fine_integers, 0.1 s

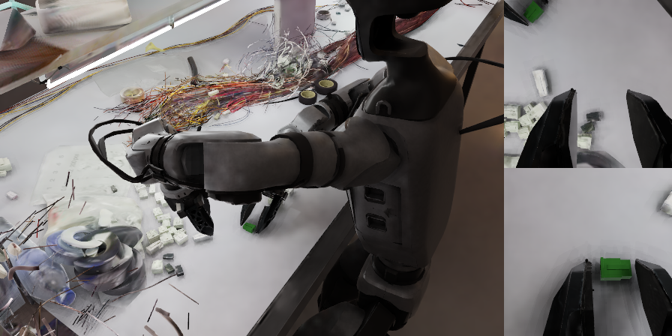R 195 96 12, -1 81 -58, 100 0 -1, 30. L 201 213 111, -25 -24 -94, -71 70 0, 33. Camera -156 624 656, 43 -65 -63, -83 -55 0
19484,9625,1199,-16497,-16473,-8400,2957,20135,21308,11122,10835,-25905,1871,3318

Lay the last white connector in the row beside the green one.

19543,9631,1486,-16488,-16456,-8413,2940,20151,21329,11141,10846,-25903,1879,3280
